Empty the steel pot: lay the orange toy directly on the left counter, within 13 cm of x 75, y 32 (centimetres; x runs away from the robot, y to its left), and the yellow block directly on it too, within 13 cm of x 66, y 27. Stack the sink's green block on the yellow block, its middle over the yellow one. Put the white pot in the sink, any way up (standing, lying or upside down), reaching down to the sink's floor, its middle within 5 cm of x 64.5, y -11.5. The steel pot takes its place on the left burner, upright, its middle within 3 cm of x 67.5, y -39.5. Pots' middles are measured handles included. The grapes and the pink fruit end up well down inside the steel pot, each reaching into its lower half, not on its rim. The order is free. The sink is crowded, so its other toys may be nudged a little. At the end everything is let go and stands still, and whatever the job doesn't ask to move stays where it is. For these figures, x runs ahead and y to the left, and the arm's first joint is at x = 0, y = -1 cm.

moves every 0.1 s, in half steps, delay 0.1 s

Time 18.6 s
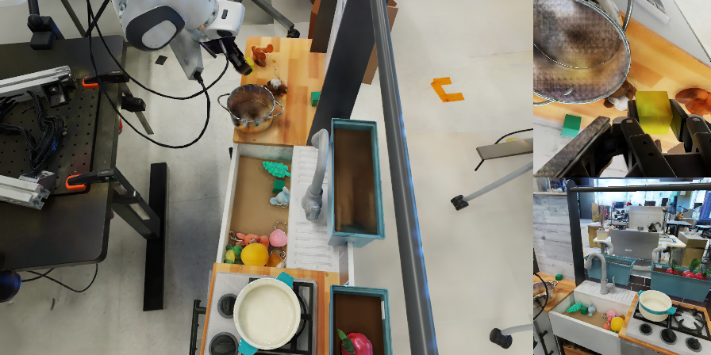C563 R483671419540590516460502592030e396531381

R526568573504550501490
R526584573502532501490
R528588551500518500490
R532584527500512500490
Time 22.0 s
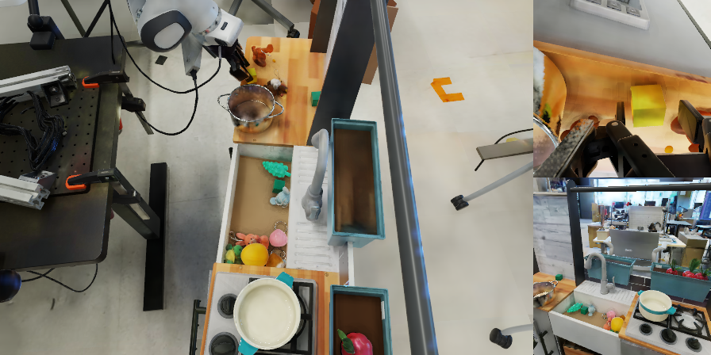C563 R483687430543590508481501598050e392545397

R426346402517518513494
R448376360529532522500
R470406339538538527500
R482436373530526520500
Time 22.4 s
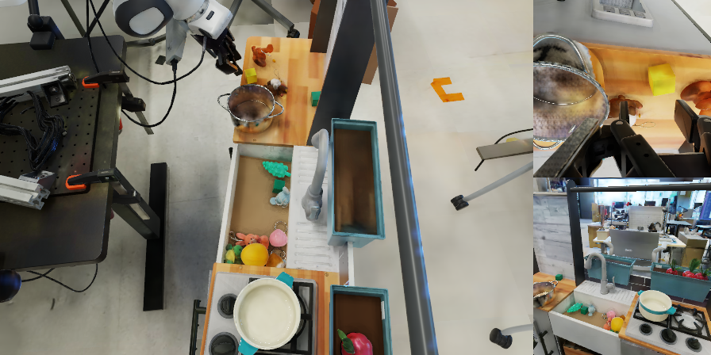C563 R478671414537592512498488599044e392529383

R503460372530524520500
R514482377534526521500
R528504371537530524500
R546518355540532523500
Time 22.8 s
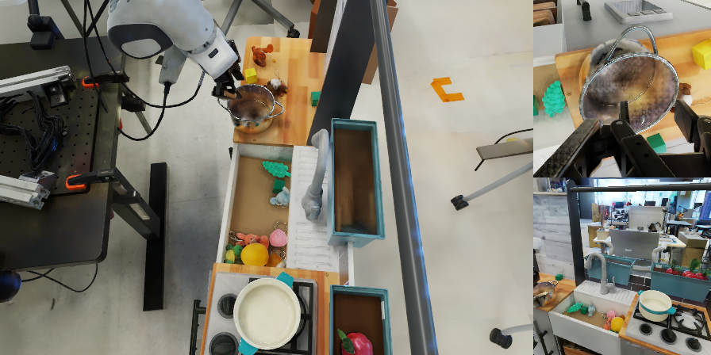C563 R480669392528594521520473594044e397525355

R566540352538532520500
R578556359539532516500
R587572372537532516500
R593582382537534516500
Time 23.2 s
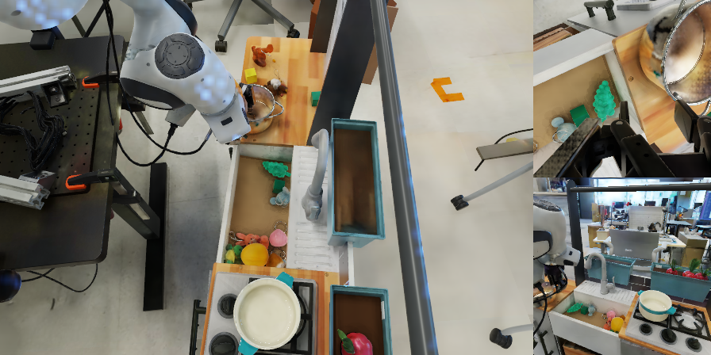C563 R487677366520593532542462582044e399534331

R595602415534530513500
R595616446529526508500
R573612490520516501500
R551602520513508497500
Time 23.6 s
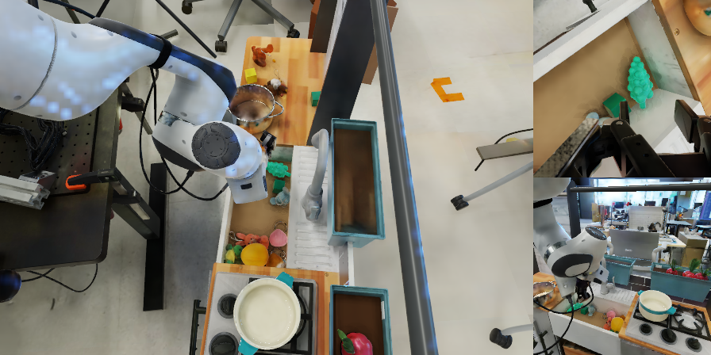C563 R496692353517589542557456569044e401552321

R537566526508504494500
R532530519504500493500
R531500506502500492500
R530484497500500492500
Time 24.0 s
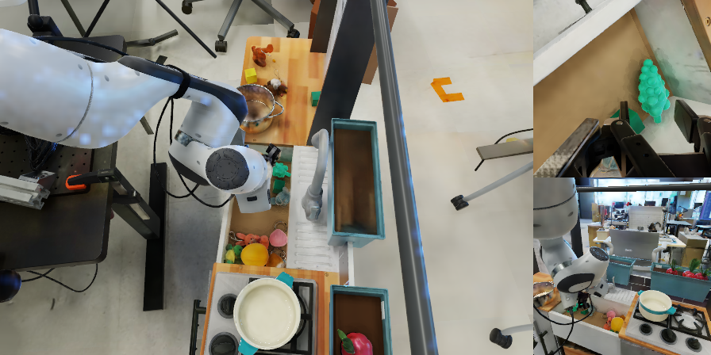C563 R497703357517588544559455567044e403564322

R524482496500498494500
R519484497
R513488499
R504494499
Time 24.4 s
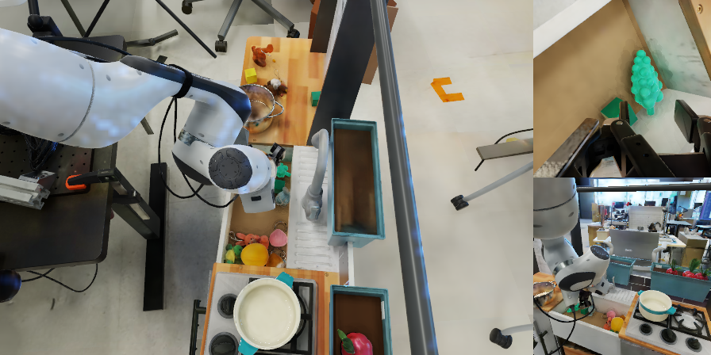C563 R500701356520588544558453567044e403565322

hold
hold
hold
hold
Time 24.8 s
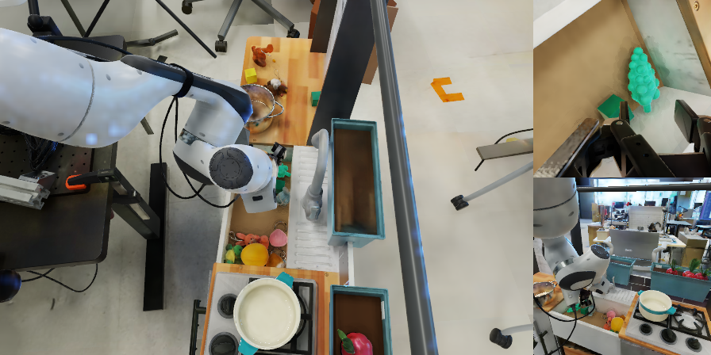C563 R501701357520587544557453567044e403566322

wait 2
R508516510505500497500
R519536522510498494500
R523550529510498492500
R523560529508500494500
R521560524505502495500
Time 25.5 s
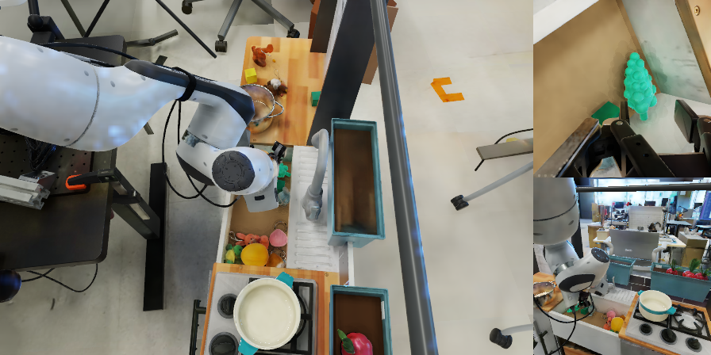C563 R501705360520585548555450567044e403570323

R521554522
R522546520
R522540518
R521534516
